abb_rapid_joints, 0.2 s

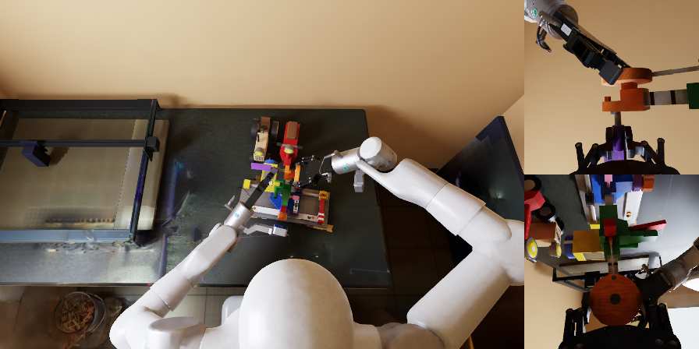R joints 104 47 -112 -90 -110 -24 -44, 474 -60 249, 11 69 -72, -99 16 0, 58. L joints -16 31 49 -92 69 9 35, 481 19 253, 68 -59 43, 48 -9 -87, 14. Camera 36 52 1191, 42 0 -91, 0 -100 0
T_ROB_R: MoveAbsJ [104.3,47.5,-111.7,-90.4,-110.2,-23.8,-43.9], vmax, fine, tool0;
T_ROB_R: g_MoveTo 57.7;
T_ROB_L: MoveAbsJ [-15.7,31.5,49.3,-92.4,68.7,8.5,34.7], vmax, fine, tool0;
T_ROB_L: g_MoveTo 14.3;

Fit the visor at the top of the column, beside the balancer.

T_ROB_R: g_MoveTo 16.3;
T_ROB_L: MoveAbsJ [-16.0,31.0,49.6,-92.3,69.2,8.8,34.3], vmax, fine, tool0;
T_ROB_L: g_MoveTo 0.0;
